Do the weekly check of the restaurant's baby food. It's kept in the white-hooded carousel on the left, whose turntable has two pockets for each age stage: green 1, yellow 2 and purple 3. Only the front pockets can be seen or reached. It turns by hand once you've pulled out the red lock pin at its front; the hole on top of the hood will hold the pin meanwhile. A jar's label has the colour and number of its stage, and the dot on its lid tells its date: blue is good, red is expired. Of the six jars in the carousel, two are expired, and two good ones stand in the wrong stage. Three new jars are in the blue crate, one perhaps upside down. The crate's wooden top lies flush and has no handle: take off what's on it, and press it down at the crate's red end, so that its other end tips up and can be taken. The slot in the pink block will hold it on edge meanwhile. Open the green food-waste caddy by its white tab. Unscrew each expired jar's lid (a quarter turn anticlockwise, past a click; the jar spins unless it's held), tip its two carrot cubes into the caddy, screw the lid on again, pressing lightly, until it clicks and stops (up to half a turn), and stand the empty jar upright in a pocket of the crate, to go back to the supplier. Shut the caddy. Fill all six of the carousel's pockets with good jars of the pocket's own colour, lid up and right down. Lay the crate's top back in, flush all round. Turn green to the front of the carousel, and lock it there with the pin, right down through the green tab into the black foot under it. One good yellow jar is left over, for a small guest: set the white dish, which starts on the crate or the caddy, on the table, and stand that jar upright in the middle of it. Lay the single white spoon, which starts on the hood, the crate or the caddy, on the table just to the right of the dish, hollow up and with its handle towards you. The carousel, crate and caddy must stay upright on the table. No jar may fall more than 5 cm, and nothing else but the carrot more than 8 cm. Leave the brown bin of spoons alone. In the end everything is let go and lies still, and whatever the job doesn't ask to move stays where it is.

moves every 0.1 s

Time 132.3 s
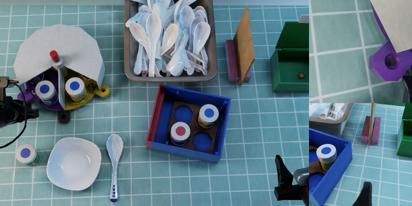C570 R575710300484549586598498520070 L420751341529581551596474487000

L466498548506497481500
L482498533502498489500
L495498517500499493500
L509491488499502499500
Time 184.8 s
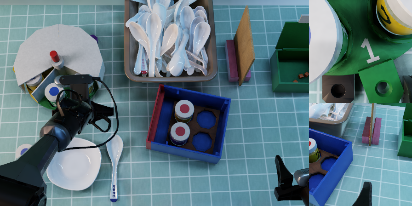C570 R575710300483548586598499520070 L459752334498594534600500506000

L462498488
L474497494
L481497497
L490473500509504500500
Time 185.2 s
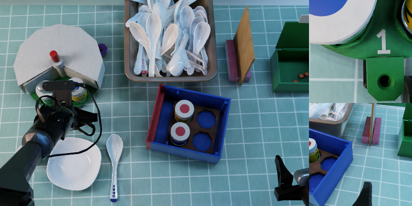C570 R575710300483548586598499520070 L451751331498594535600500505000

L496449501518507500500
L501443497529511499500
L504449493536514499500
L502470495526511500500
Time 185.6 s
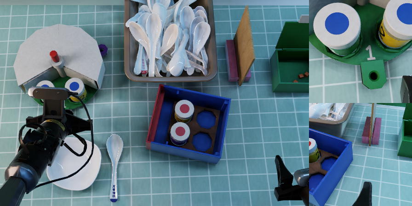C570 R575710300483548586598499520070 L452736329505579561600500492000

L501484499514505500500
L500491503505501500500
L498495502
L498496502
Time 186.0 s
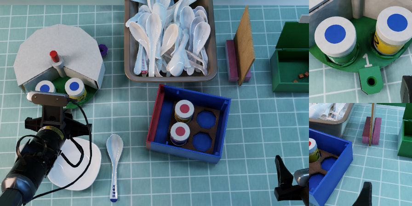C570 R575710300483548586598499520070 L452734329507575566599501489000

L498496502
L499496501
L499497501
L499498501
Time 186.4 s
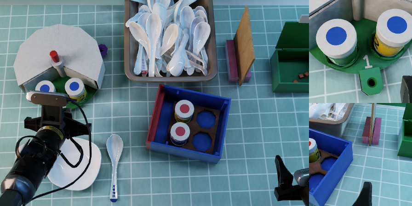C570 R575710300483548586598499520070 L452733329506574567599501490000

hold
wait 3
L501497512493498503540
L502494523487496506540
L504493531478496506540
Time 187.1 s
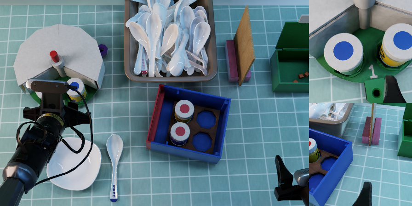C570 R575710300483548586598499520070 L451730335501579562600504494037

L506496531472495504529
L507498525472498501515
L507500520474499497505
L506503511481500496500
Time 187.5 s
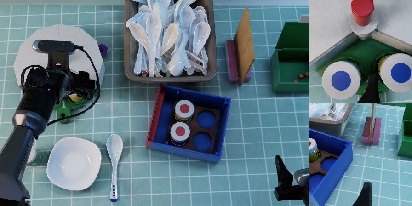C570 R575710300483548586598499520070 L453727346499592539600503496059

L504504505487501497500
L503505500492501498500
L503505499495501499500
L502505498497501499500
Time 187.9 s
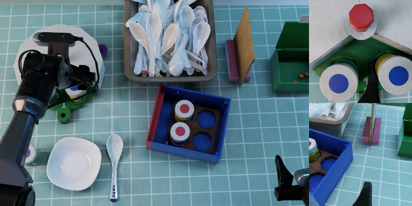C570 R575710300483548586598499520070 L453727347501595532600500496059

L502505498
L502504498
L502504498
L502504498
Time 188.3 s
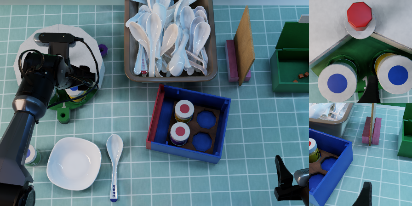C570 R575710300483548586598499520070 L453728347501595531600500496059

L501503499
hold
hold
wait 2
L500511500
